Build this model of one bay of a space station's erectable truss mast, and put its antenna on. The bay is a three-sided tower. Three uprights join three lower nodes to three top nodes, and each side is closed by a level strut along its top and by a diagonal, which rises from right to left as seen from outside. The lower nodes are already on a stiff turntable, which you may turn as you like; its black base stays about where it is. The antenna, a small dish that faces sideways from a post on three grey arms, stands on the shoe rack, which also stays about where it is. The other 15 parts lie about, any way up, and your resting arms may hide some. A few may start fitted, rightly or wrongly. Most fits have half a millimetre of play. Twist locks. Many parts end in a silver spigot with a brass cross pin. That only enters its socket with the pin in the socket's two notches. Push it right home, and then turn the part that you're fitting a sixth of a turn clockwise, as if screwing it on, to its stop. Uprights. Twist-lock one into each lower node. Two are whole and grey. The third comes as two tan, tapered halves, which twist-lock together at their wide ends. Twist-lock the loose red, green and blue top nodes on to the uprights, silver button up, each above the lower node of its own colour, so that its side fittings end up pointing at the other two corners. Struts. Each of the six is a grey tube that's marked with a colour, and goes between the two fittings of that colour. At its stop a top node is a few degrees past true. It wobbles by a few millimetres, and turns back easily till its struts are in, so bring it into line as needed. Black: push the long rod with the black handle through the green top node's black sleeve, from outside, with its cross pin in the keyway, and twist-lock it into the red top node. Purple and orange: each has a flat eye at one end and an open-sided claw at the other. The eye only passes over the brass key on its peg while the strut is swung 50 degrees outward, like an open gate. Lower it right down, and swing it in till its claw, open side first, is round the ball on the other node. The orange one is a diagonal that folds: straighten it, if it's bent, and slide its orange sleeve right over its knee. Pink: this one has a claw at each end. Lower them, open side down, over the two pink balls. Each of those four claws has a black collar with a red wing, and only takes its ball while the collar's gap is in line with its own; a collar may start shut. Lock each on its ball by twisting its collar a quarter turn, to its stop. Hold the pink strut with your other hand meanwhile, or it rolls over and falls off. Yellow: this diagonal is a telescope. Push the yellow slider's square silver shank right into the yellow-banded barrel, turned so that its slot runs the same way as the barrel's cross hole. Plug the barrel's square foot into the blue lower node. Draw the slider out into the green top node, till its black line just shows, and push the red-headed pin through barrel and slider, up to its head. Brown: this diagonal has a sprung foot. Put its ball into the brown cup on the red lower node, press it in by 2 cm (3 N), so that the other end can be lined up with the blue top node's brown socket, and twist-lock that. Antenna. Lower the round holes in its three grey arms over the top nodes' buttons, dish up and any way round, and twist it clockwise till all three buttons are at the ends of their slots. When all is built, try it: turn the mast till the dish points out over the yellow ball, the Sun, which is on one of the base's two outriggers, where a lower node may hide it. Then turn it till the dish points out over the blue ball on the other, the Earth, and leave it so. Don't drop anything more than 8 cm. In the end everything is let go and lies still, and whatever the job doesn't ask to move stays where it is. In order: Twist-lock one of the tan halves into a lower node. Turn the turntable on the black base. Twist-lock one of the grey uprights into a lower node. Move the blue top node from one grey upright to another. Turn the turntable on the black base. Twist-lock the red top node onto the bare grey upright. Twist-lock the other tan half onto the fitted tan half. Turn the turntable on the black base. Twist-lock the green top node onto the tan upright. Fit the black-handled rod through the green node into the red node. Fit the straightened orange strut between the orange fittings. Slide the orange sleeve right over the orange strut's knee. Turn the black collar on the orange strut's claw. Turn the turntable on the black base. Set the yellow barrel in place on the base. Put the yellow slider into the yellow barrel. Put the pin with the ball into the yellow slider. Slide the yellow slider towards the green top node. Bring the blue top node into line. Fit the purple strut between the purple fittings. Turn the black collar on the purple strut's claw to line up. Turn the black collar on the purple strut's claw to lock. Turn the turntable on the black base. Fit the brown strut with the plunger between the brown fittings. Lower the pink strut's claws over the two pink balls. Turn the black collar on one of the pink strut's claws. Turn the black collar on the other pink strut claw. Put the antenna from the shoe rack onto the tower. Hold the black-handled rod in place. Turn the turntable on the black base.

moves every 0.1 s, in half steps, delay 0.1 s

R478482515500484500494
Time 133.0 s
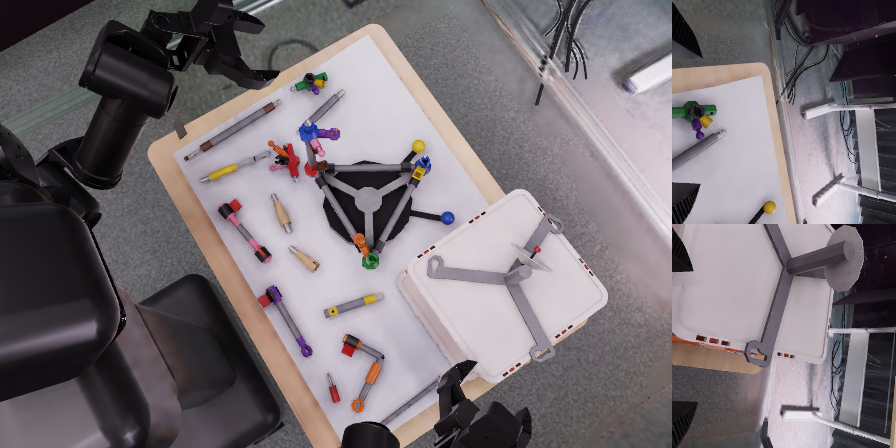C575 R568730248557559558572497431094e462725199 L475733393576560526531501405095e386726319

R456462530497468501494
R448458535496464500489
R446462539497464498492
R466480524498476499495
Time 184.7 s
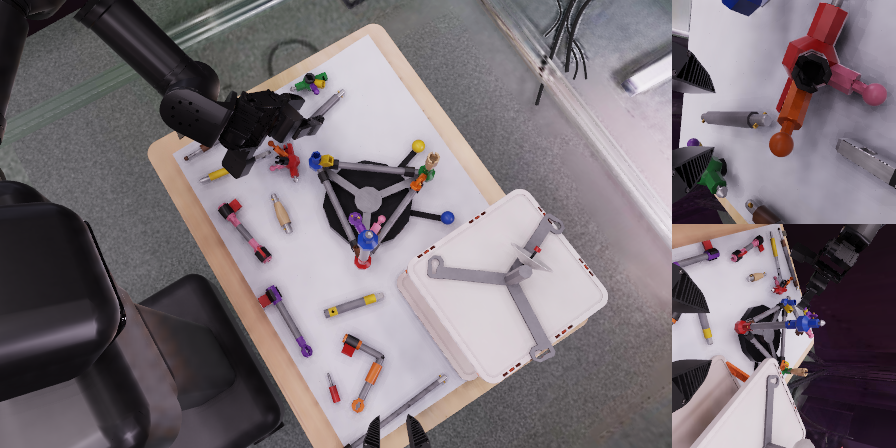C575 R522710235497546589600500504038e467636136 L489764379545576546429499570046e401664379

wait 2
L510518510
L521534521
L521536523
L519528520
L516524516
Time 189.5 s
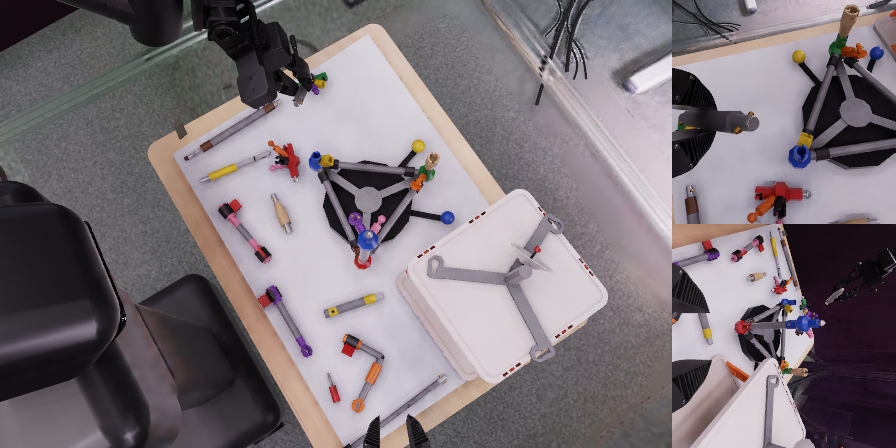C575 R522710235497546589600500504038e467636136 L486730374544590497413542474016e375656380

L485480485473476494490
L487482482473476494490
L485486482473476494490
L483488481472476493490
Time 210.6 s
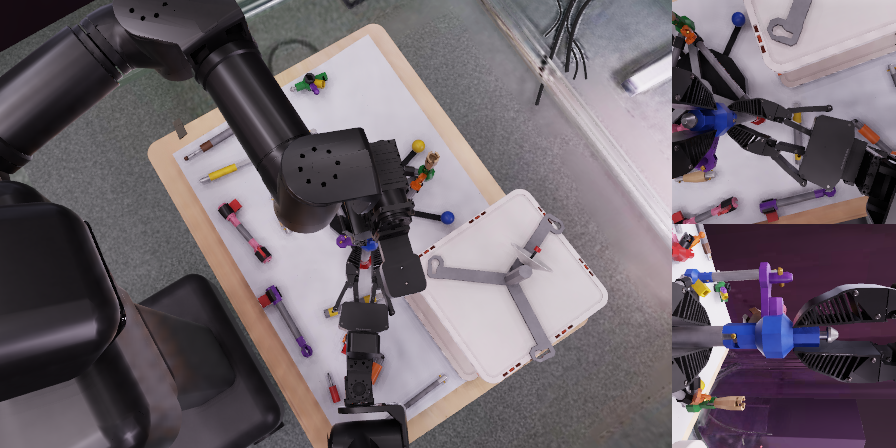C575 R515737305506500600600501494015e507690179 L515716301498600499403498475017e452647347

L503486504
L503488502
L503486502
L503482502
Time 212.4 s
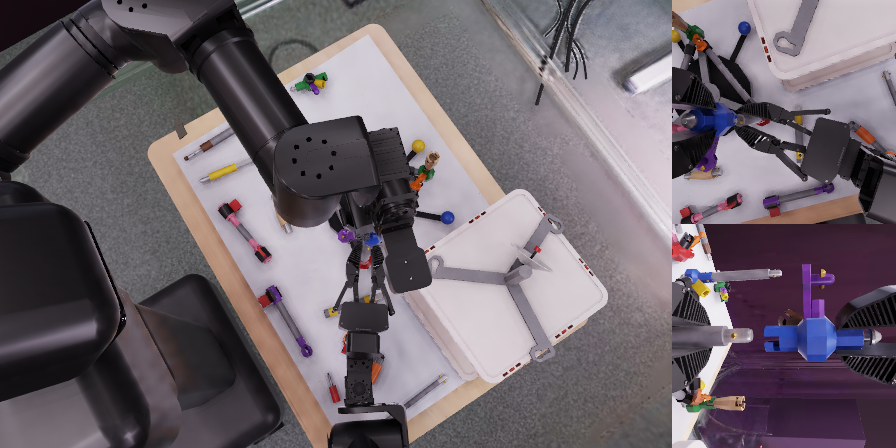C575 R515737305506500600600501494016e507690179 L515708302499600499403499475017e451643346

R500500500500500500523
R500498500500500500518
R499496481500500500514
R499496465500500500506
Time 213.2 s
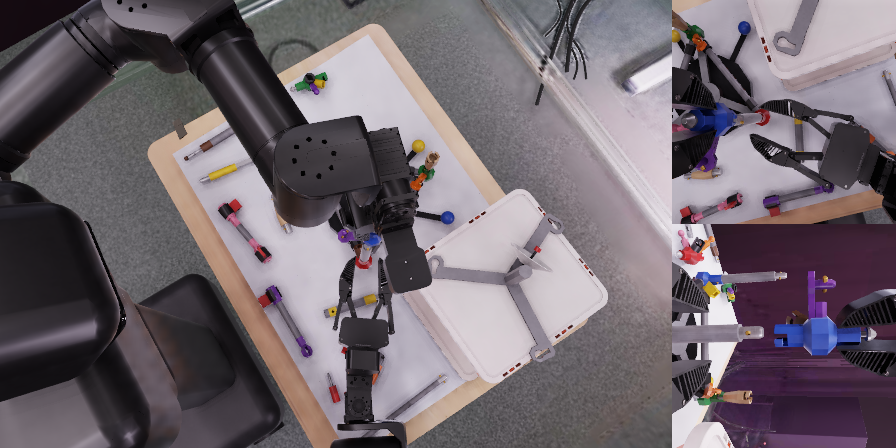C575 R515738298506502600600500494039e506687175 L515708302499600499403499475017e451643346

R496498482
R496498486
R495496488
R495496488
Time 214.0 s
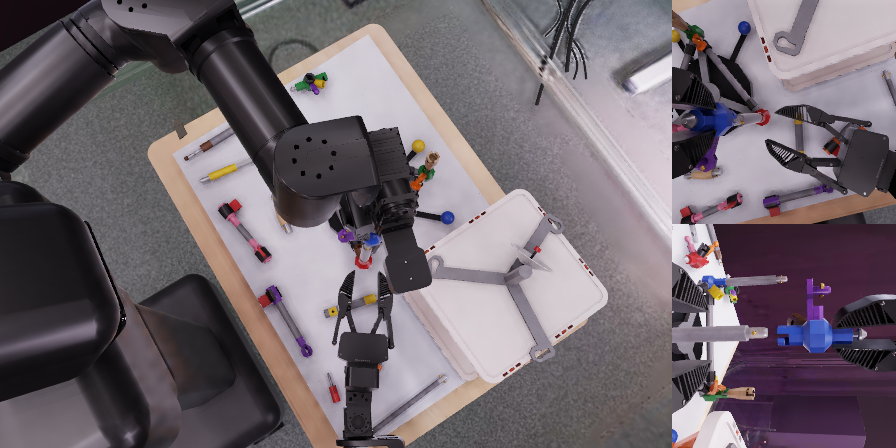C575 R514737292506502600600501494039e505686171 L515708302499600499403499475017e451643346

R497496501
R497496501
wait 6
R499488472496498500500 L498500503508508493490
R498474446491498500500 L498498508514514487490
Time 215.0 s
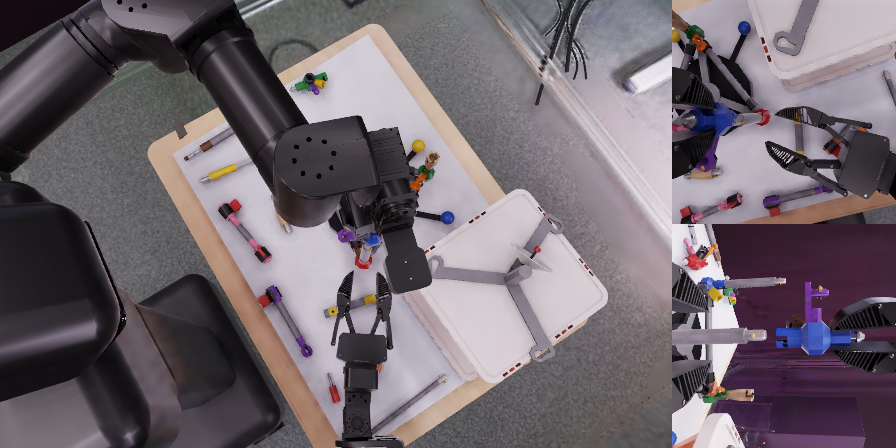C575 R513737291505502600600501495039e504684170 L515708302500600500403500476017e451642347

R502470439489498499500 L495500509516516488490
R498468442490498501500 L496500511516516488490
R502468439488498500500 L496500511518518487490
R503468442488498500500 L496500511517516486490
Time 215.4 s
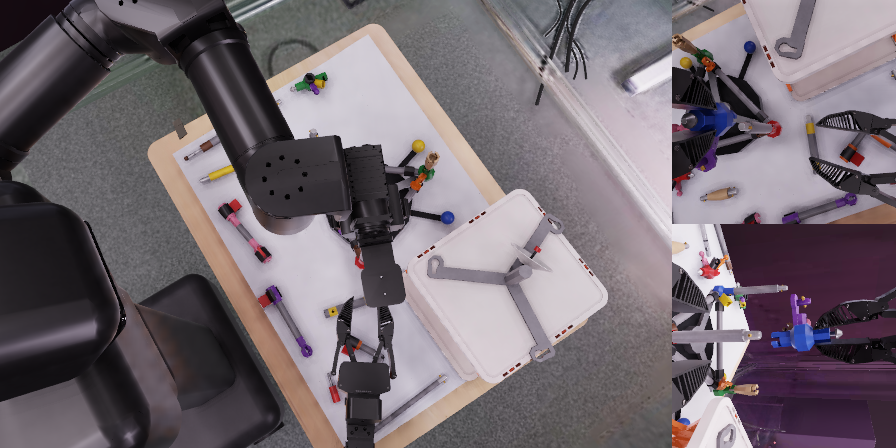C575 R513731278504509599600500496039e501673159 L515707303509599510401511487017e450640348

R507466442488498500500 L494500510515516485490
R507468438488498500500 L493498512514516487490
R510468441489498499500 L494498510514516487490
R513468443487498499500 L496498511514518487490
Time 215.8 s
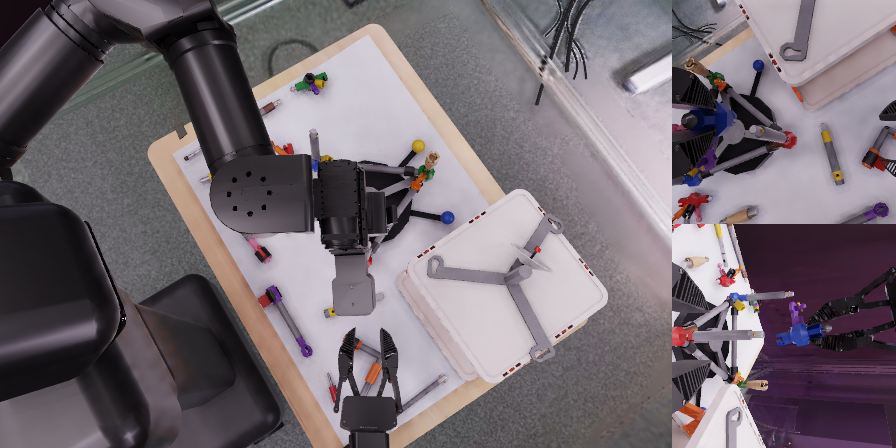C575 R514725265502518598600500498039e494660148 L514707305521596519402521501017e448637350

R517466441487498499500 L493500512512518486490
R518466443488498498500 L493500512512518486490
R518468443485498498500 L492500514512518486490
R520466443482498499500 L492498514511520485490
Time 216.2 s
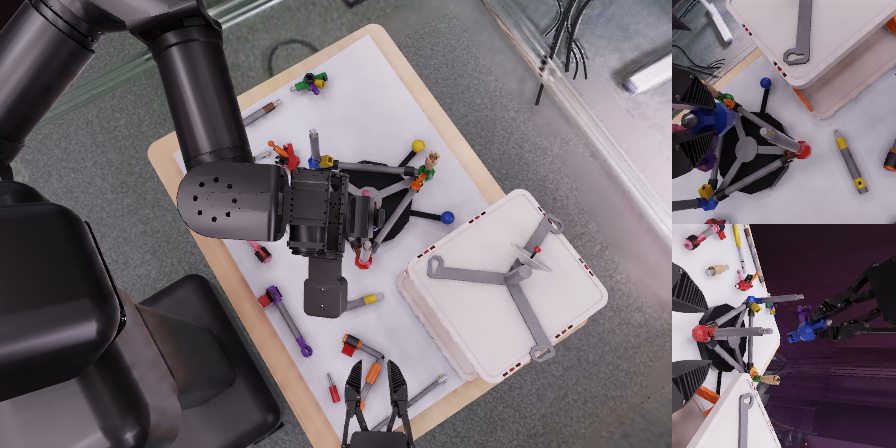C575 R516719253499528596600501500039e484648142 L514706307533591523406530516017e445634353

R522466444483498497500e460440489 L490498513510518487490
R520464443483496497500e464442494 L490500513507520488490
R515470440482496499500 L490500513507522488490e468504533
R517470441482496499500 L489500516507518488490
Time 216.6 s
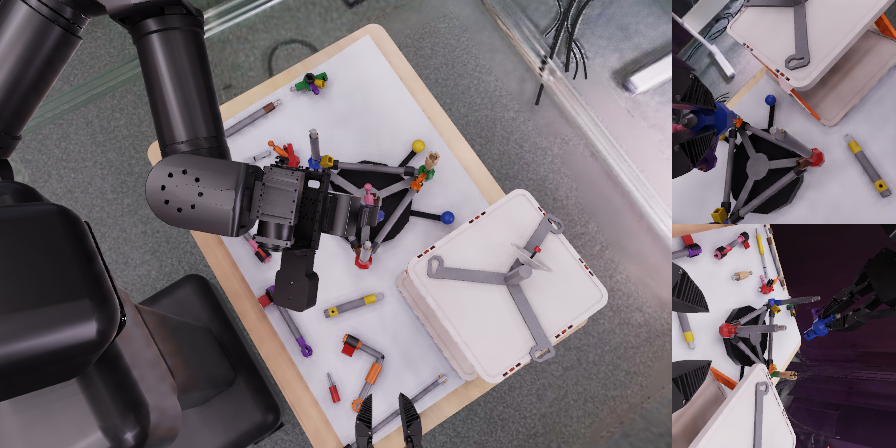C575 R520713241497540592600500503039e475637139 L513705309546586523413539531017e440633358

R509482468489498499500 L484500516508524486490
R507492492 L482496520507530483490
L478498527506532485490
L477498529505534487490
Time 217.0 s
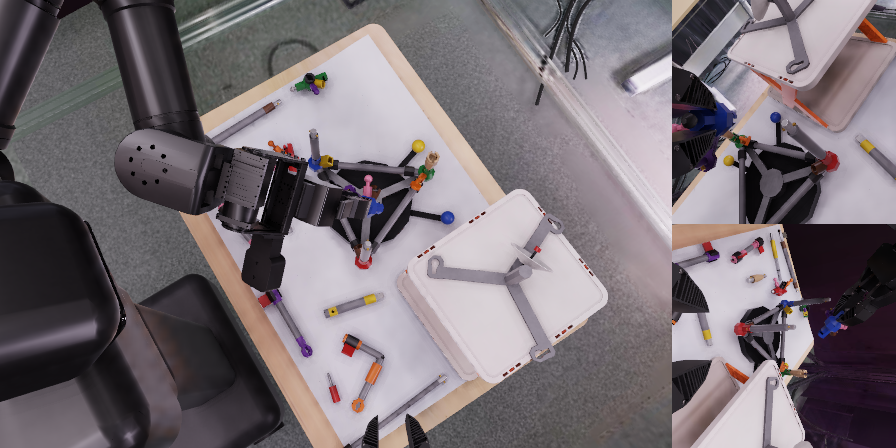C575 R521710235496546589600500504039e470632138 L511704312560578516426546549017e429632366

L474496531501534489490
L473494533500534491490
L473494536501534494490
L472494537500534496490e389520527
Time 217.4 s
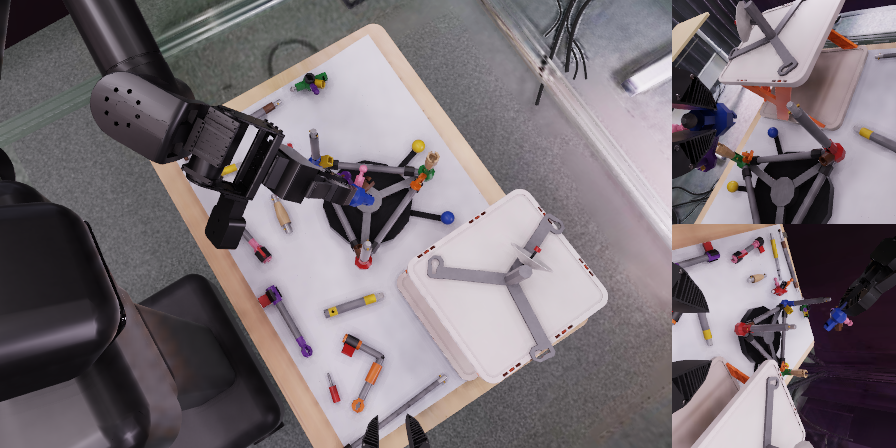C575 R521710235496546589600500504039e470632138 L506703317568573500446550567017e408633376

L473492544501534498490e400522520
L470492545499534502490
L472490546502534505490
L473492549503534506490
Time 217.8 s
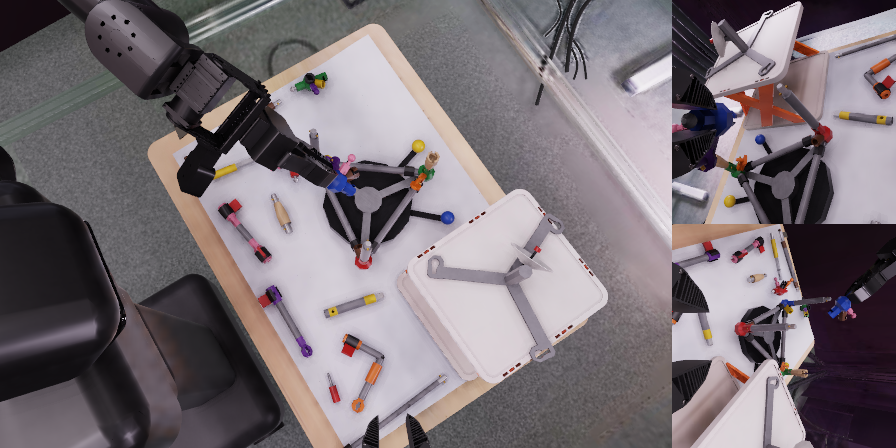C575 R521710235496546589600500504039e470632138 L499702323565574481466550580017e390635379

L473490549505532507490
L473492549506530510490
L474494547509532512490
L476496546511532513490
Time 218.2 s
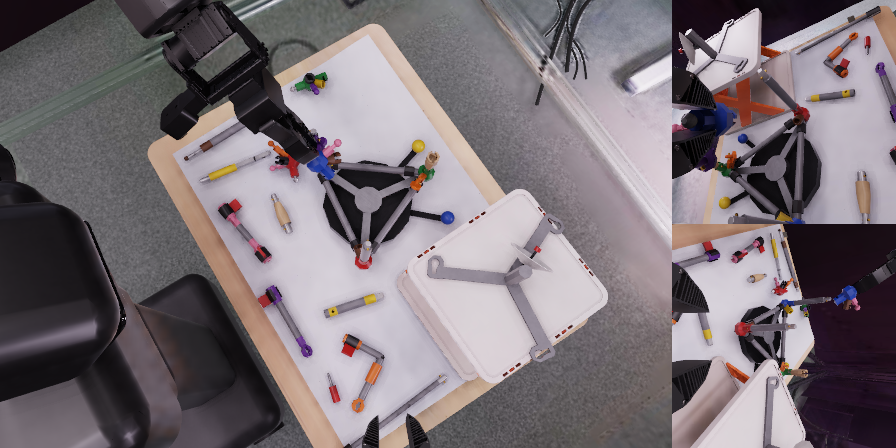C575 R521710235496546589600500504039e470632138 L492701331552579468484545588017e387633378

L480496544513530514490
L480496544515530515490e545482493
L483498539516528516490e549486491
L487502536516526516490
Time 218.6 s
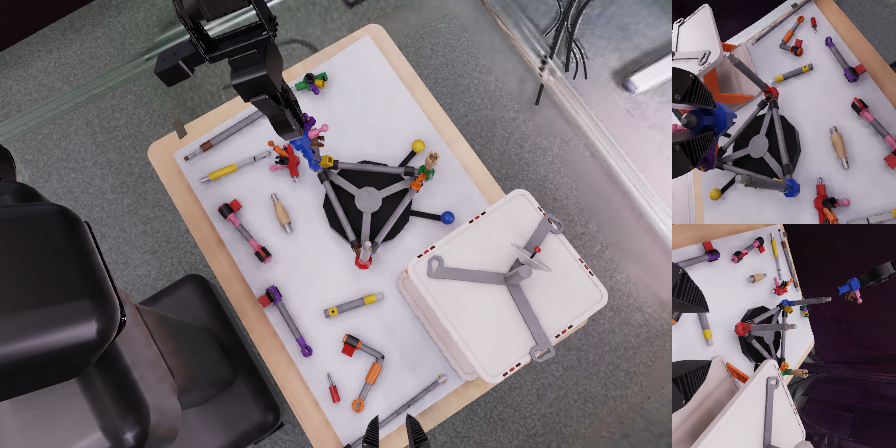C575 R521710235496546589600500504039e470632138 L486701340535587467501535594017e395627376

L491506532517528514490
L495506529519528515490
L501510523522526514490
L506512522523526513490
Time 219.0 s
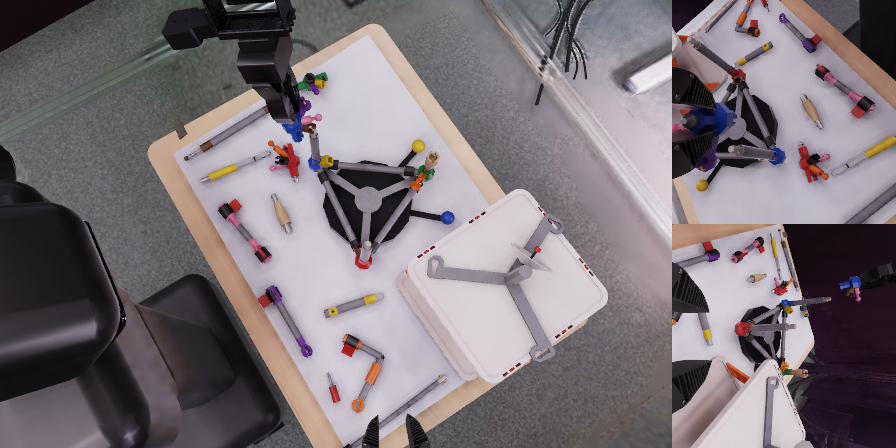C575 R521710235496546589600500504039e470632138 L484702347519595474518523596017e407624373

L514516517523526513490
L519518511523522513490e562468459
L514514503514514508490e541464463
L510510510513508505490
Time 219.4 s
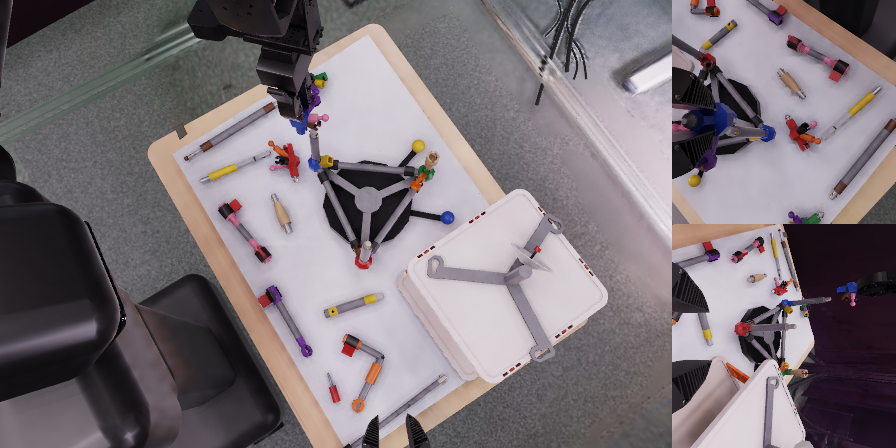C575 R521710235496546589600500504039e470632138 L487705350507599487533510594017e419620367

L511510509510508506490
L513510501507508504490
L511510501505506503490e520482477
L509508500505504503490e517476473
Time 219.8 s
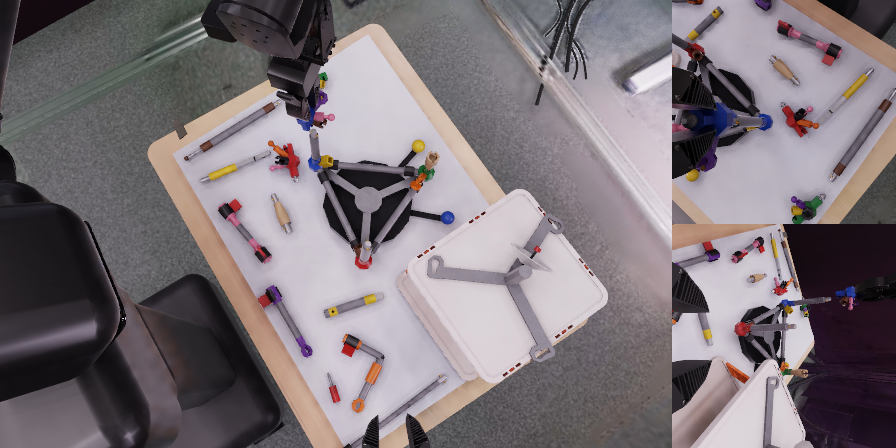C575 R521710235496546589600500504039e470632138 L490706351504600493538505593017e424617362

L508506507510504503490
L509508505508504502490
L507508504505504503490
L503506504
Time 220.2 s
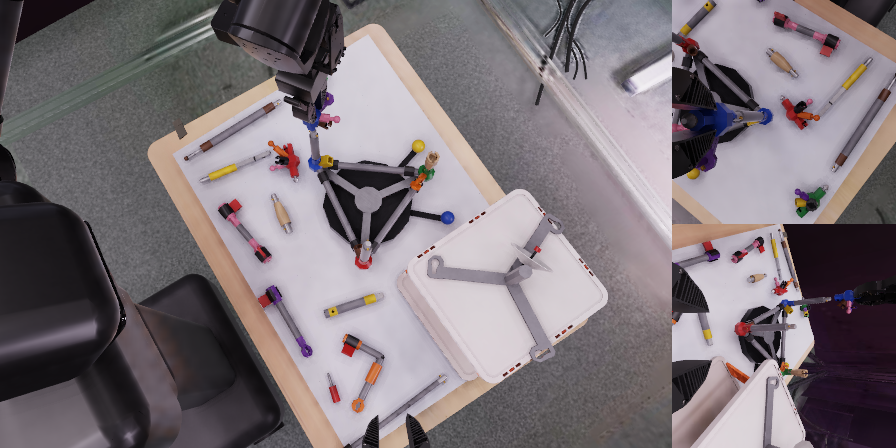C575 R521710235496546589600500504039e470632138 L492707351502600498541501591017e427614358

L499504502e502492492
Le498490495
hold
hold
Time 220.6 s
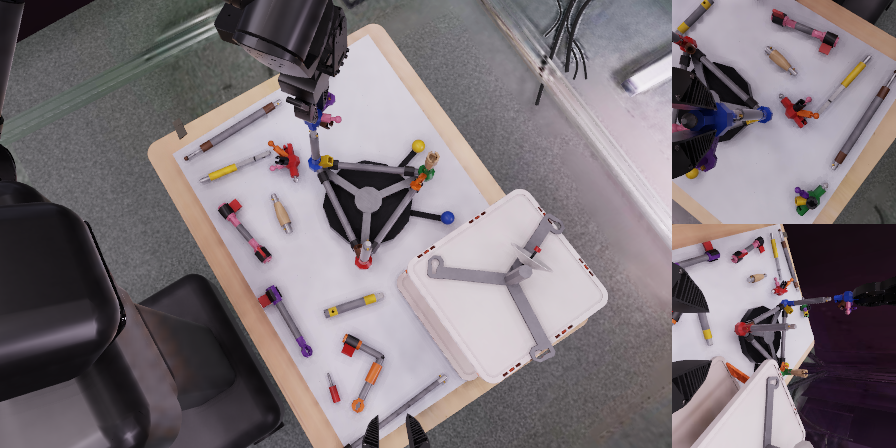C575 R521710235496546589600500504039e470632138 L492708351501600499541501591017e428613357

hold
hold
hold
hold
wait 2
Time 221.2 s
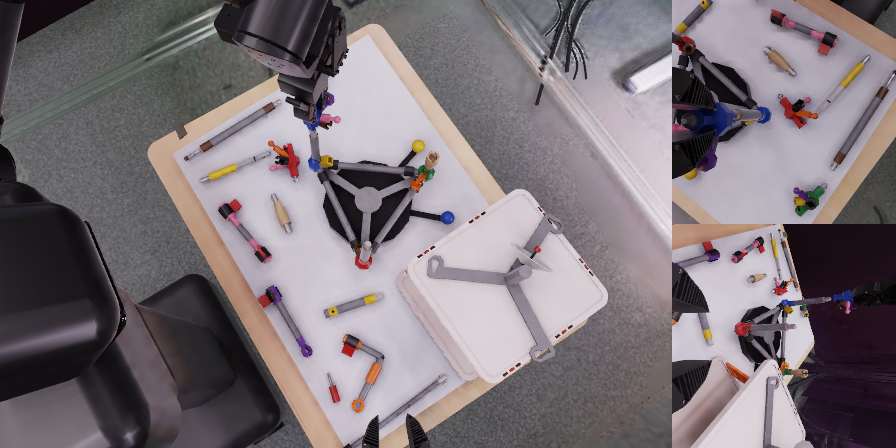C575 R521710235496546589600500504039e470632138 L492708351501600498541501591017e428614357

L500502496
L500506491503500499490
L503506490
L501504494
Le504494493
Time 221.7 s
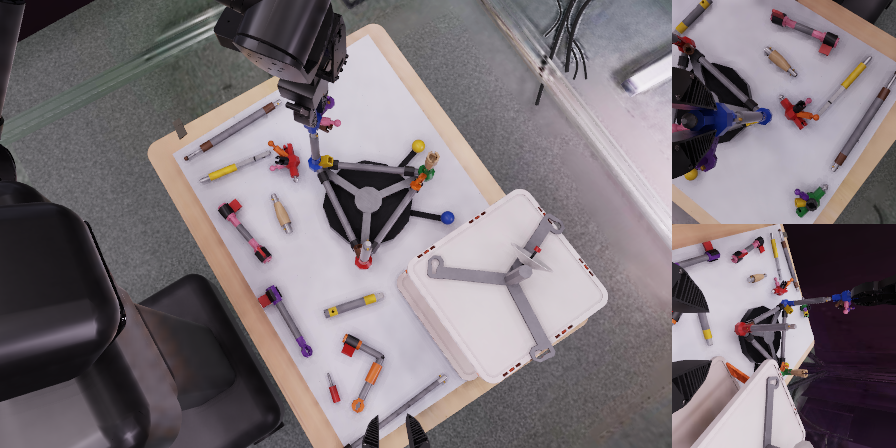C575 R521710235496546589600500504039e470632138 L492709350502600500541500591017e429613356

Le502494492
hold
hold
hold
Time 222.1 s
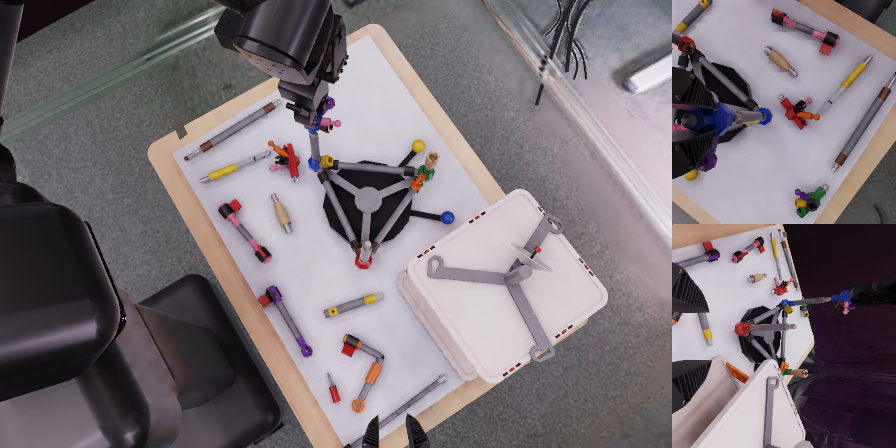C575 R521710235496546589600500504039e470632138 L492709350502600500541500591017e429613356

hold
L500504500499502502490
L500506500
L502508501
L502506501
L502506501
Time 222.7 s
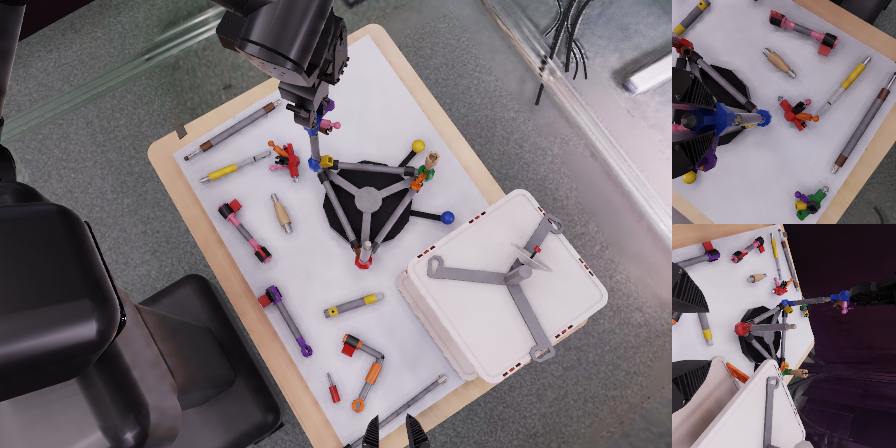C575 R521710235496546589600500504039e470632138 L492710350501600499542501591017e429613356

L502508501
L500512500
L499514502e506498494
L499510502e506496494
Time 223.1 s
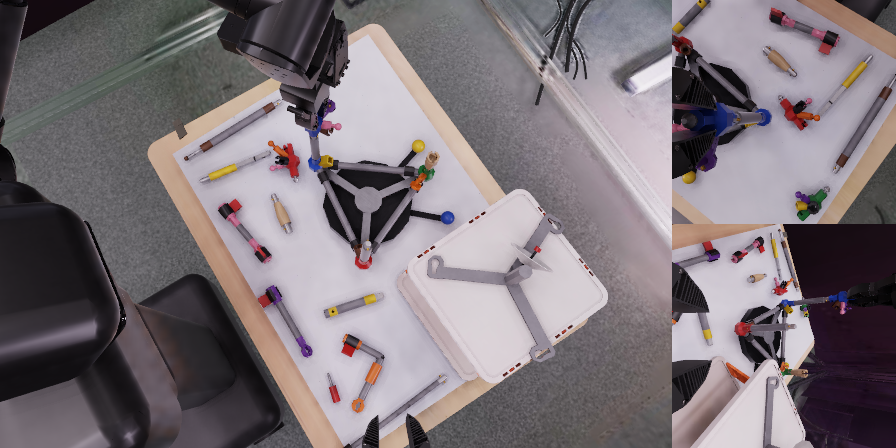C575 R521710235496546589600500504039e470632138 L493712350501600499542500591017e430614356

L498508503
L502510501
L500512500
L499512502
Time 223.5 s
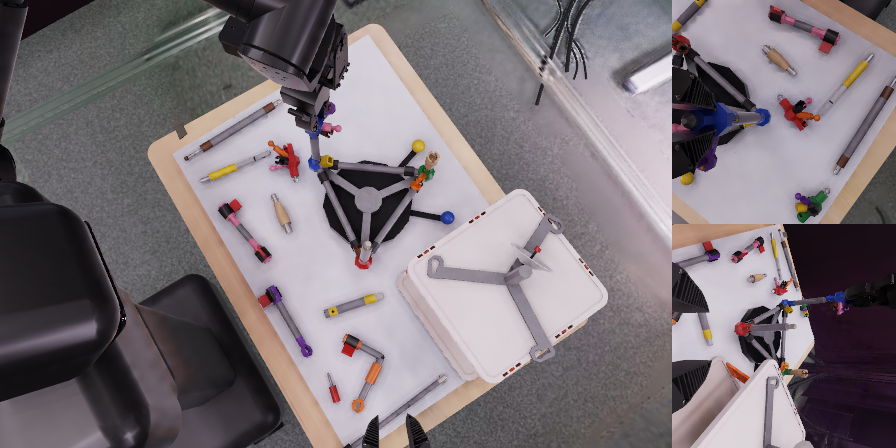C575 R521710235496546589600500504039e470632138 L493713350501600499542500591017e430613355

L499514502
L497514501
L497510501
L497506501
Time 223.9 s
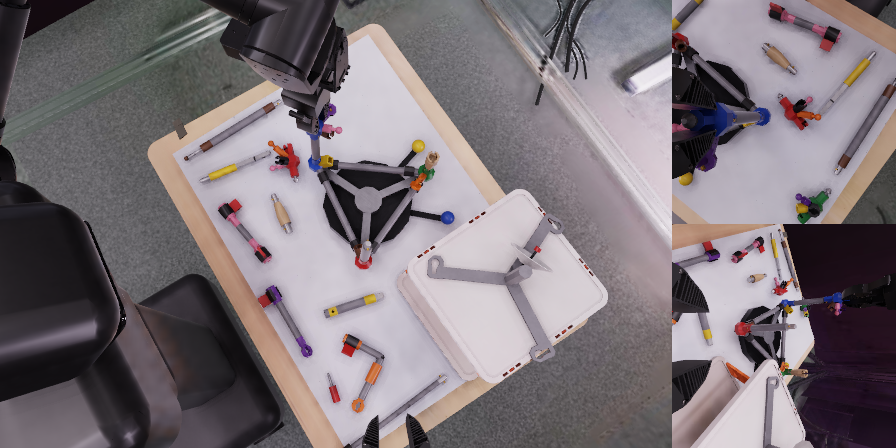C575 R521710235496546589600500504039e470632138 L493715350501600499542500591017e430614356

hold
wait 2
L498502499500516500490
L498500499500532500490
L496500495500538500490
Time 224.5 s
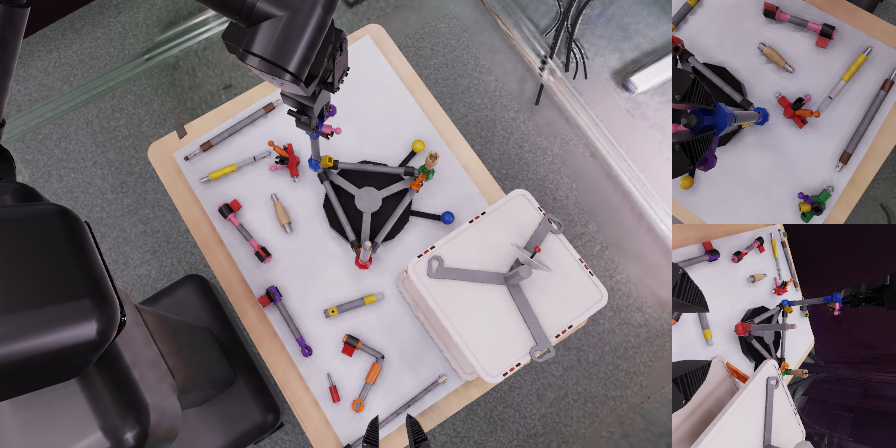C575 R521710235496546589600500504039e470632138 L493716350501600499549500587017e430614356

L496500495500538500490
L496500495499538502490
L495500497499538502490
L496502500500536500490
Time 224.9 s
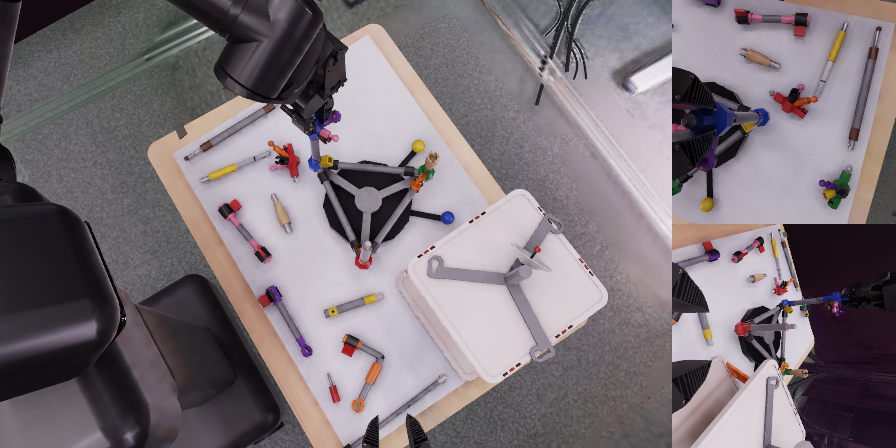C575 R521710235496546589600500504039e470632138 L492716349500600499571501570017e427613357

L496502500500536500490
L494500499500538500490
L493500501500538500490
L493500501500536500490
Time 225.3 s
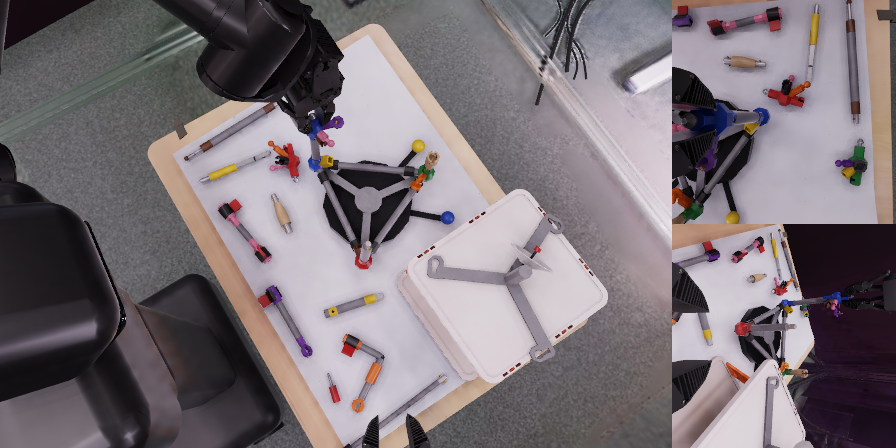C575 R521710235496546589600500504039e470632138 L492716349500600499588500548017e423612359

L496500500500536500490
L496500500500536500490
L495500502500538500490
L496500503500522500490
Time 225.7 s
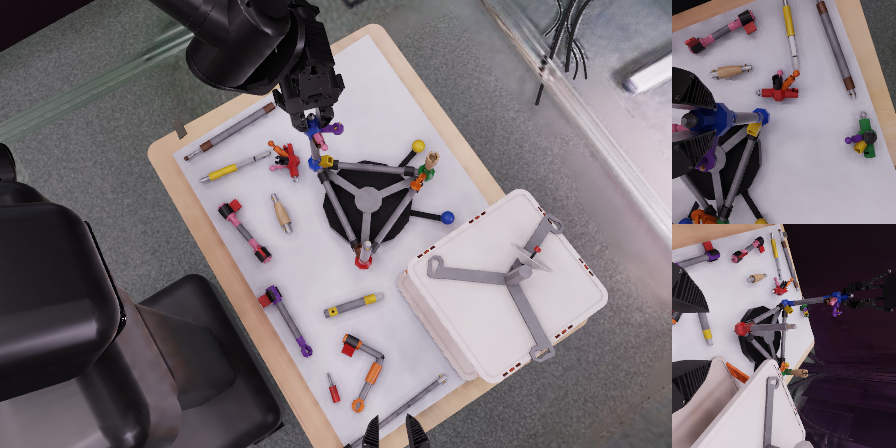C575 R521710235496546589600500504039e470632138 L492716349500600499598500522017e420611361

hold
hold
hold
L498500499500500500514
hold
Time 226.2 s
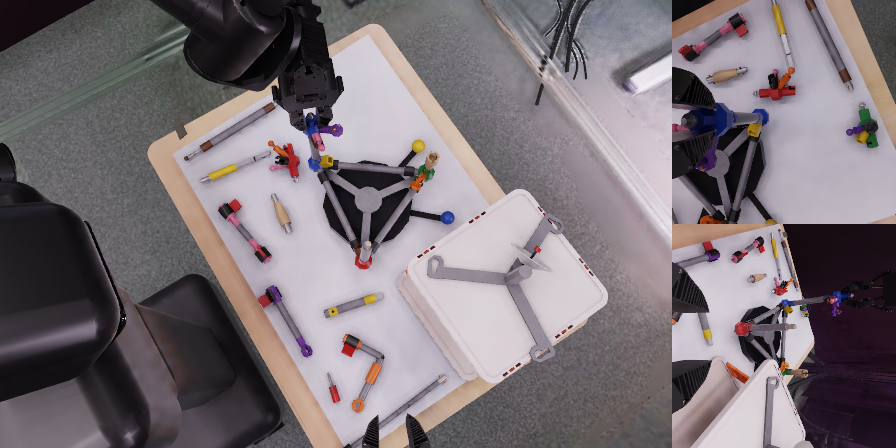C575 R521710235496546589600500504039e470632138 L491716349500600499599500516017e419611361

L500500500500500500516
L502498501500500500509
L502474501
L503450502
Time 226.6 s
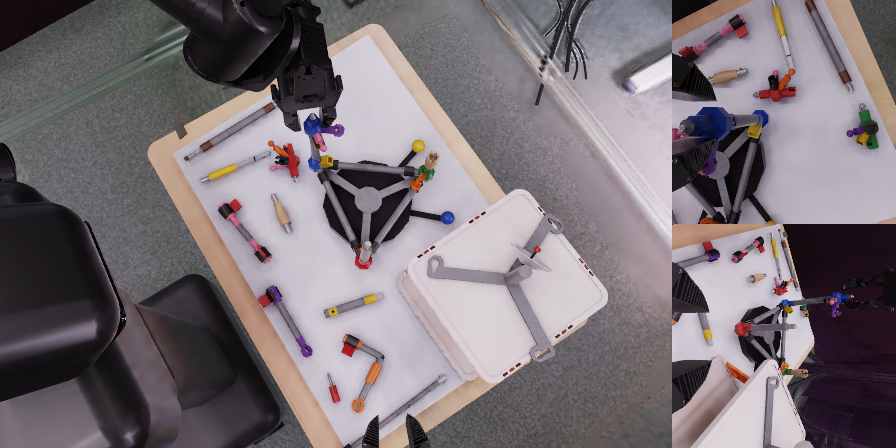C575 R521710235496546589600500504039e470632138 L491715349500600499599501516033e419611361

L506436501
L506434501
L504460500
L505484498
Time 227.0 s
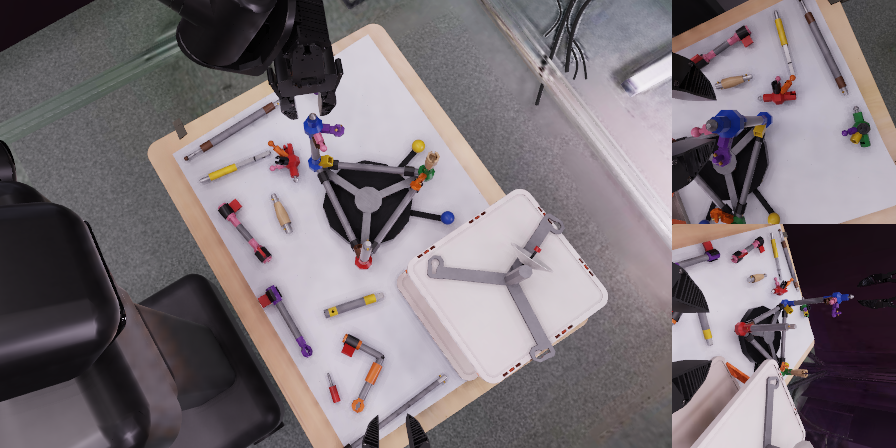C575 R521710235496546589600500504039e470632138 L491704350499600499599501516033e416607360

hold
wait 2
L519494474491504500500
L535488449481508501500
L539490446479508500500
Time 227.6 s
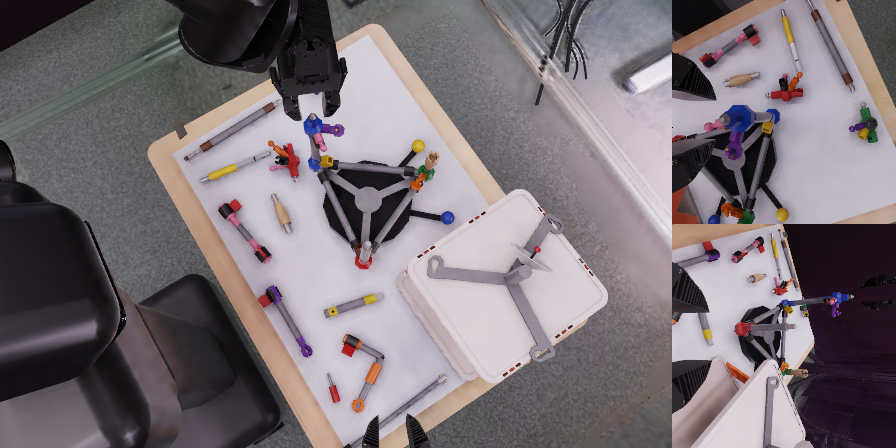C575 R521710235496546589600500504039e470632138 L493702346500600494599501514033e416607360

L540502449480506498500
L540514444480506498500
L539520442482506499500
L538526444482506499506
